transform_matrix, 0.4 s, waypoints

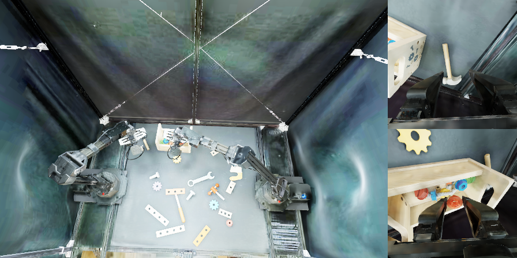R 282 127 90, 20 37 -91, 2 92 38, 31. L 252 323 99, 8 -5 -100, -44 90 -8, 52. Camera -213 -5 1246, 44 0 -90, 3 -100 2
right matrix: -0.980 0.023 0.198 0.282 0.097 0.923 0.373 0.127 -0.174 0.384 -0.907 0.090; gripper: 0.031
left matrix: -0.895 -0.438 0.079 0.252 -0.443 0.895 -0.050 0.323 -0.049 -0.080 -0.996 0.099; gripper: 0.052

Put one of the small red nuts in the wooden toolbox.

right matrix: -0.982 0.026 0.185 0.277 0.091 0.931 0.352 0.127 -0.163 0.363 -0.917 0.070; gripper: 0.044
left matrix: -0.895 -0.439 0.080 0.252 -0.443 0.895 -0.051 0.323 -0.049 -0.081 -0.996 0.099
